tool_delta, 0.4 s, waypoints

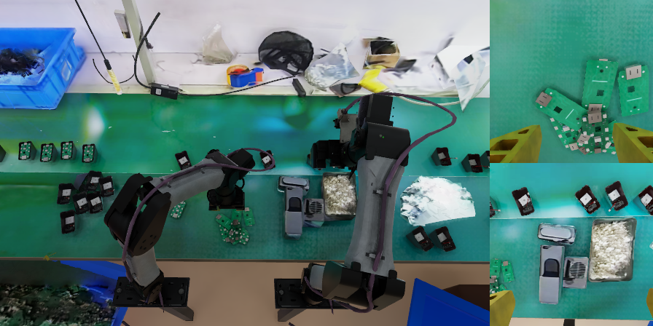R 241 606 407, -2 89 46, 100 2 1, 94. L -45 850 380, 3 100 0, 100 -3 1, 52. Camera 918, 1 84 54, 100 -1 0

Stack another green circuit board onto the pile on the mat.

R500500500 L490583510499502477501
